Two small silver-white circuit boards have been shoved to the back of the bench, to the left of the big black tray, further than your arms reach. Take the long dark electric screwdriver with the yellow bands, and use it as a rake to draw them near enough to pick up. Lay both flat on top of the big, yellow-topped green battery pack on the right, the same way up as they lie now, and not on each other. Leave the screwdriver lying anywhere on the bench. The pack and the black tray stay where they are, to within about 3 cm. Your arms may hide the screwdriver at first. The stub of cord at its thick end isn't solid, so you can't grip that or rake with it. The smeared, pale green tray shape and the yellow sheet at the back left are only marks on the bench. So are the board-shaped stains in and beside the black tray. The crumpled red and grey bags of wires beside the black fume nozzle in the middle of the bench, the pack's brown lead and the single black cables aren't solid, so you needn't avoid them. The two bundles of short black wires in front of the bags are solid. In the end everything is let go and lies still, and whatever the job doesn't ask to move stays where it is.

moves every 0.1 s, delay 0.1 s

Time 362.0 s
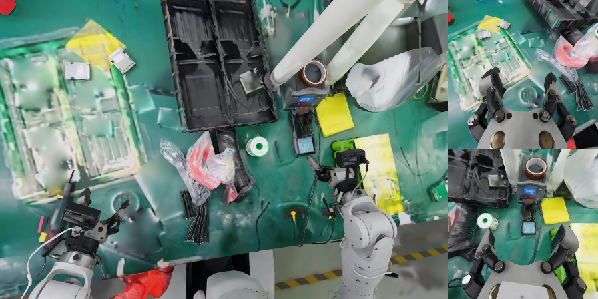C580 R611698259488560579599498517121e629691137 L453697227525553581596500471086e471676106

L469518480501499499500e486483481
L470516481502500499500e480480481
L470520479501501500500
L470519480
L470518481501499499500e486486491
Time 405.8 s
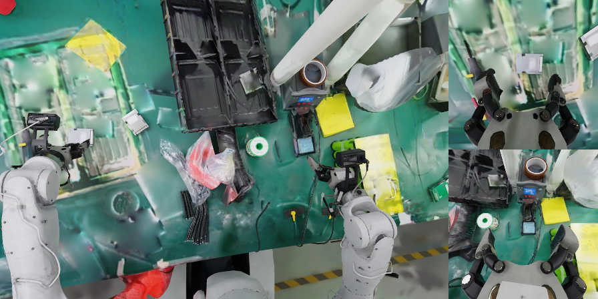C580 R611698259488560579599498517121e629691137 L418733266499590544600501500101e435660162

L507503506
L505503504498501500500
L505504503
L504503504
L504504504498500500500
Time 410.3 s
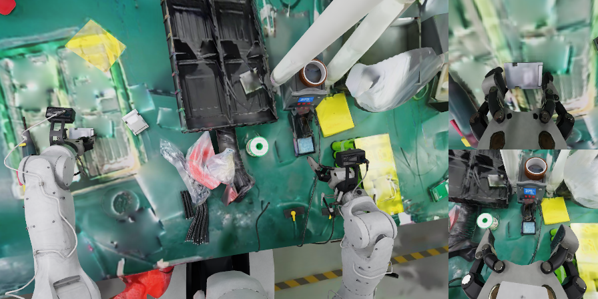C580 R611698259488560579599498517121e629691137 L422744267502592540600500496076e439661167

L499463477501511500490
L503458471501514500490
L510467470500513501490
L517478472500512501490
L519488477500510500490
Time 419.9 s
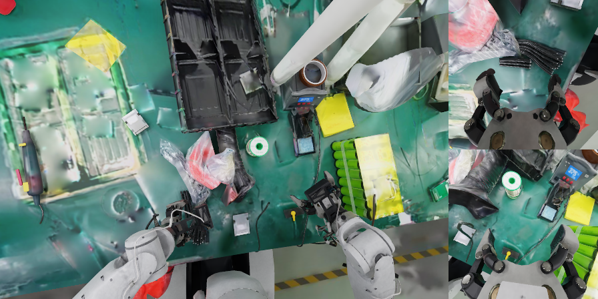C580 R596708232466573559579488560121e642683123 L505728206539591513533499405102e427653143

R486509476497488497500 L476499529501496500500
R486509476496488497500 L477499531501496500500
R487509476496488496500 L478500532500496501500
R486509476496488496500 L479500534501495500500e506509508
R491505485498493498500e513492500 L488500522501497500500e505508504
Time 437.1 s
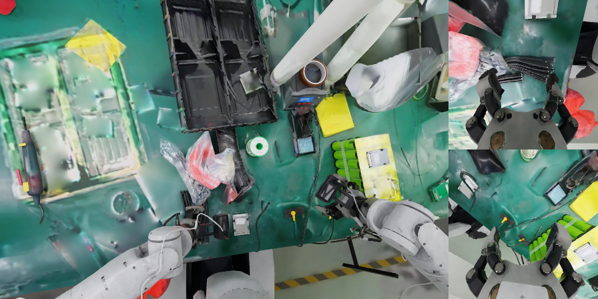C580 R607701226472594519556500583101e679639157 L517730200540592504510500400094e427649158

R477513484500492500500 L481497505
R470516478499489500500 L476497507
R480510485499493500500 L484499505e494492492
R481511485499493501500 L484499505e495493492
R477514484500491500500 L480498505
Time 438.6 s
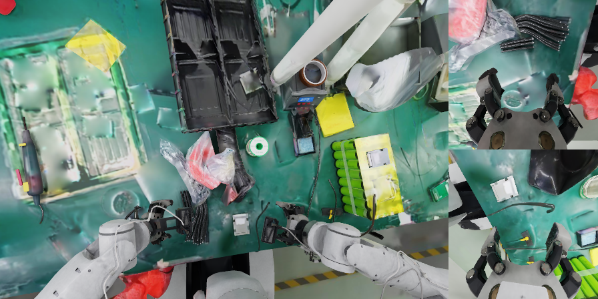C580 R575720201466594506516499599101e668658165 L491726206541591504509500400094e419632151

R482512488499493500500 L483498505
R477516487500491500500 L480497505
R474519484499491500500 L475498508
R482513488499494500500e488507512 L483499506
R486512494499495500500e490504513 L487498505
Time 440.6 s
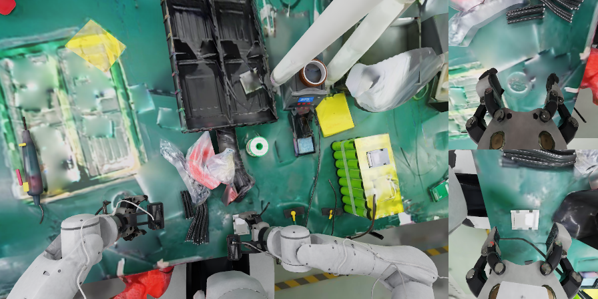C580 R555734192466594497490500600101e653669176 L474725209540591504510500400094e418624148

hold
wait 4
R500505500500500500493
R499511500500500500493
R499517500500500500494
R499517499
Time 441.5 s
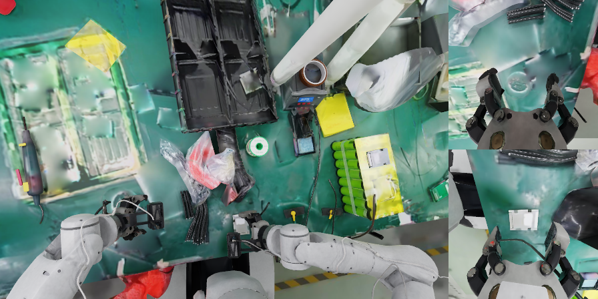C580 R555739193466594497491500600095e652669176 L474725210540592504510500400094e418624148

R499515498
R499509498
R498507498
R498507499
R499508499
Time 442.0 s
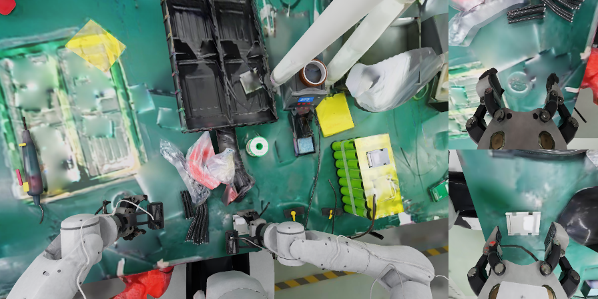C580 R555743193466594497492500600095e652670176 L474725210540592504510500400094e418624148

R499507499
R499507498
R498507498
R498506498
R499503499500500500460
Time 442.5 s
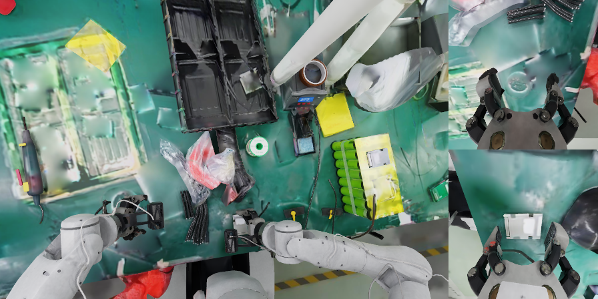C580 R555747193466594497492500600089e651671175 L474725210540592504510500400094e418624148

R499501499500500500460
R499500499500500500460
R499500499500500500460
R499500499500500500460
R499500499500500500460
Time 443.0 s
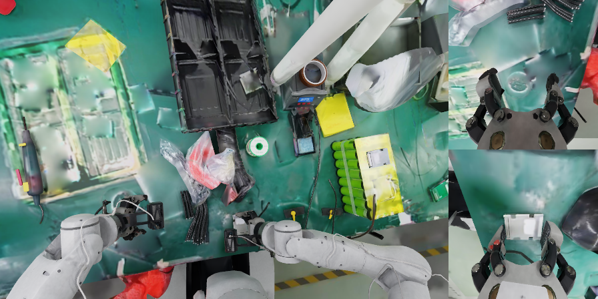C580 R555747193466594497492500600076e652670175 L474725210540592504510500400094e418624148

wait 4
R506488501500504500490
R514476502500507500490
R522461506501512500490
R527454509501515500490
R531453514501515501490
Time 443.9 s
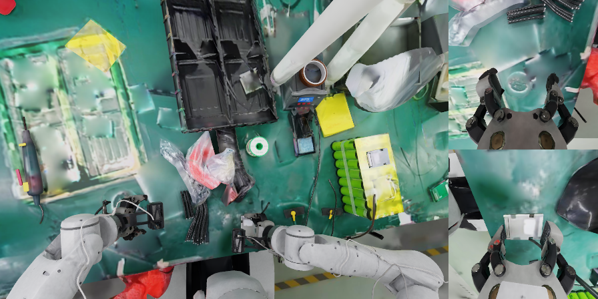C580 R564732194466594502511501599076e660664171 L474725210540592504510500400094e418624148

R535457518501515501490
R533468521502514500490
R529476522502512500490
R528479521501510500490
R518486515501506500490
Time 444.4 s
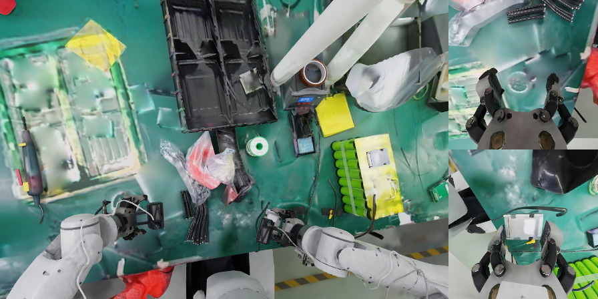C580 R578720203467594509530501595076e670654167 L474725210540592504510500400094e418624148

R518487516502507500490
R522484517501509500490
R528481523501511499490
R518487516501507500490
R519487516501507500490
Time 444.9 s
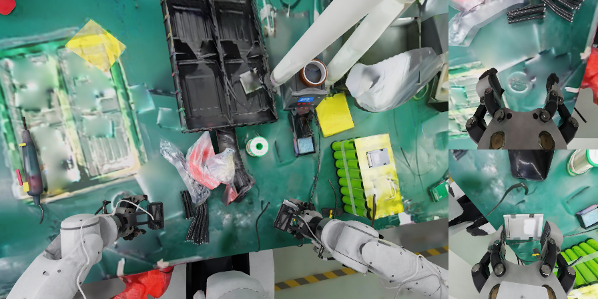C580 R588713210469594514544501590076e675645163 L474725210540592504510500400094e418624148

R524484518501509500490
R530481524502511500490
R519487516501507500490
R520487516501507499490
R523484518501509500490
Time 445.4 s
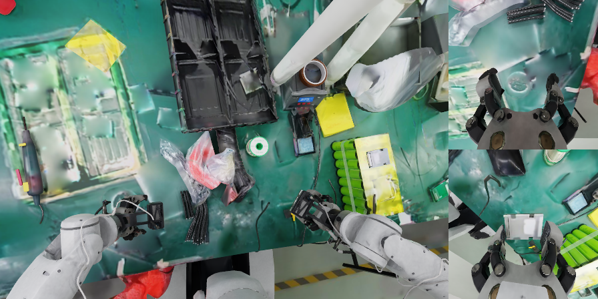C580 R598707218472594518556501583076e678639159 L474725210540592504510500400094e418624148

R530481524502511500490
R520487516501507500490
R521489514501507499490
R527487514500509500490
R533485518501511500490
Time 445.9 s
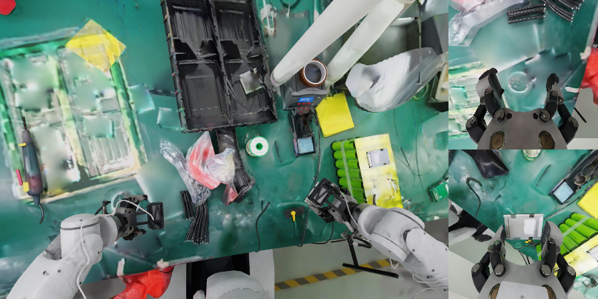C580 R608701225474594521566501575076e680634156 L474725210540592504510500400094e418624148

R534486516502512500490
R535488512501512500490
R535490510501511499490
R536493507501511499490
R537495504501511500490
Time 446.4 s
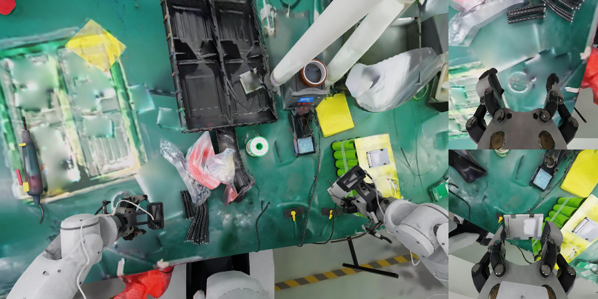C580 R626697231480594527581500559076e682626149 L474725210540592504510500400094e418624148

R538496503501511500490
R537500499500511500490
R538502495500511500490
R539503494500511499490
R525502496499507499490
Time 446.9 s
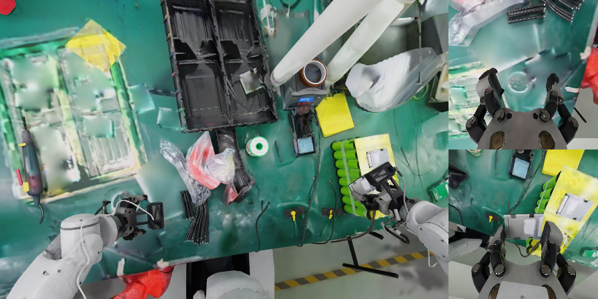C580 R644697231485594531590500544076e682618141 L474725210540592504510500400094e418624148

R524502496499507500490
R531502495500509500490
R540503494500511499490
R525502496500507500490
R525504496500506500490e498489496
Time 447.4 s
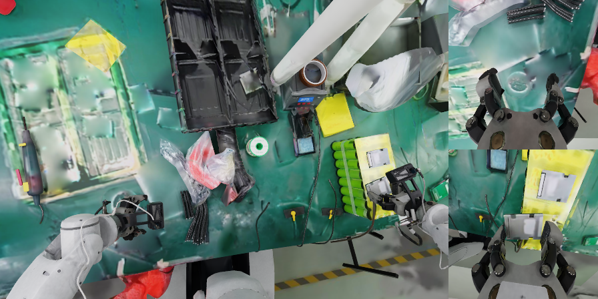C580 R657698229490594532595500532076e681613137 L474725210540592504510500400094e418624148

R529507496500508500490
R534508495500509499490
R520505497500506500490
R511510497
R507514499
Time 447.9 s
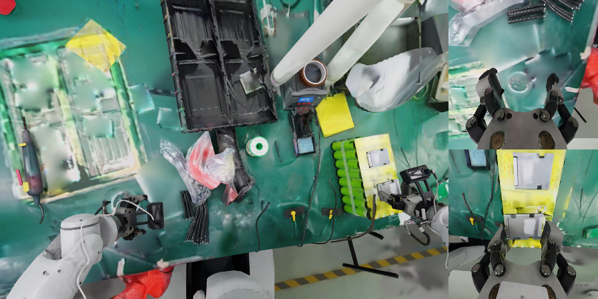C580 R668703228493594533597500522076e681611136 L474725210540592504510500400094e418624148

R506516499
R504512500
R503510500
R503508500
R503507500
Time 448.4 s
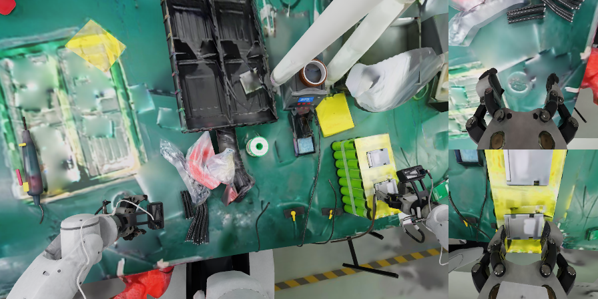C580 R669708228493594533598500522076e681612137 L474725210540592504510500400094e418624148

R503506500
R502506500
R502506500501501500490
R501504500
hold
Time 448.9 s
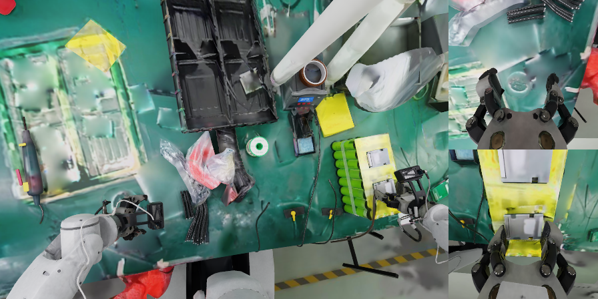C580 R670711227493594533598500521076e682613138 L474725210540592504510500400094e418624148

hold
hold
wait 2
R501499501500500500519
R501499501500500500519
R500499501500500500517
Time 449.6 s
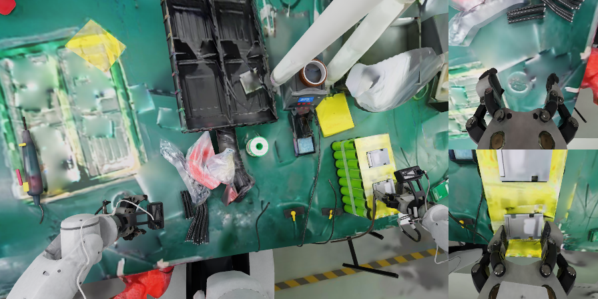C580 R671711227493594533598500521090e682613138 L474725210540592504510500400094e418624148

hold
hold
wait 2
R500489501
R500479501
R500466501
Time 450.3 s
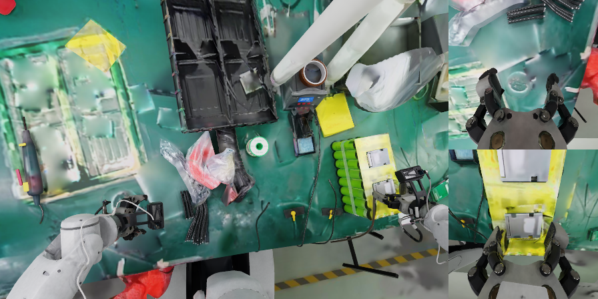C580 R671708227493594533598500521093e681611137 L474725210540592504510500400094e418624148

R500459501
R500455502
R500454502
R500472501
R501490502
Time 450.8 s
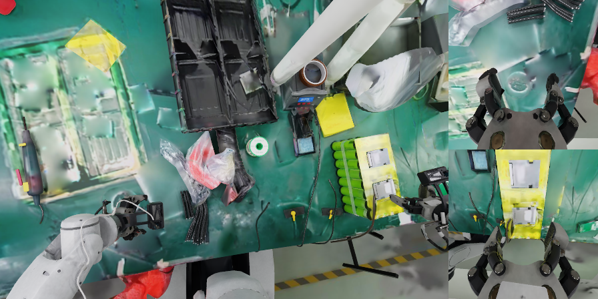C580 R671689228493594534598500521093e680607132 L474725210540592504510500400094e418624148

R499500499
hold
hold
hold
hold
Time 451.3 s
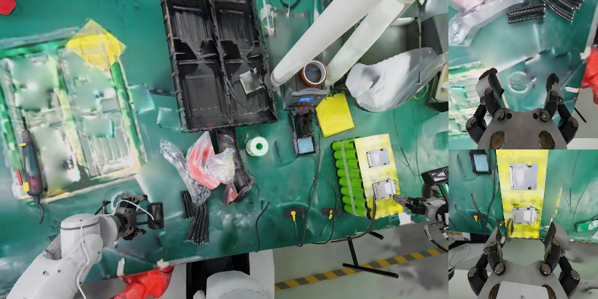C580 R671689228493594534598500521093e680606131 L474725210540592504510500400094e418624148

hold
hold
hold
hold
hold
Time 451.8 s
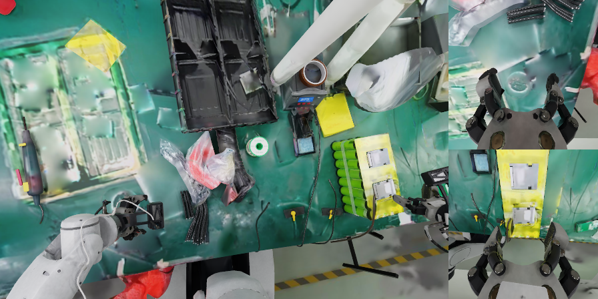C580 R670689227493594533598500521093e680606131 L474725210540592504510500400094e418624148

hold
hold
hold
hold
hold
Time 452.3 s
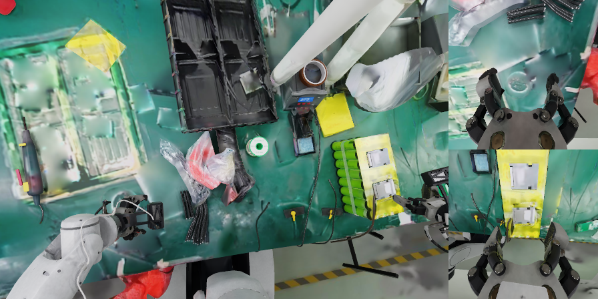C580 R670689227493594533598500521093e680606131 L474725210540592504510500400094e418624148

done
